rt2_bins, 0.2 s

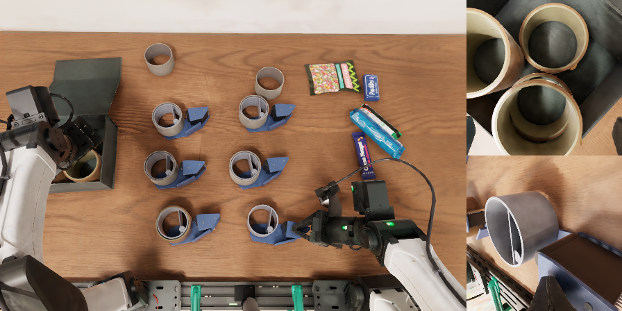R 147 -118 64, 10 72 -68, -13 -67 -73, 0. L 313 398 141, 29 31 -90, 71 -70 -1, 93. Camera 77 38 777, 33 -1 -94, -1 -100 1

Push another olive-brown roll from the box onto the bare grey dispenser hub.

0 128 128 128 128 128 128 255 128 128 128 128 128 128 4
